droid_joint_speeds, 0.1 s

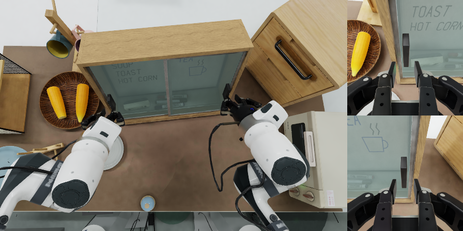R joints -1 -4 14 -129 -25 162 32, 635 -206 238, 64 7 -77, 11 -99 0, 32. L joints 5 -12 -24 -137 25 160 -43, 585 239 231, 62 7 -78, 10 -99 -1, 33. Camera 472 21 891, 15 -2 -99, 0 -100 2

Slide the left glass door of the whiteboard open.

[0.00, 0.00, 0.00, 0.00, 0.00, 0.00, 0.00, 0.64, 0.00, 0.00, -0.01, 0.01, 0.01, -0.01, -0.01, 0.63]
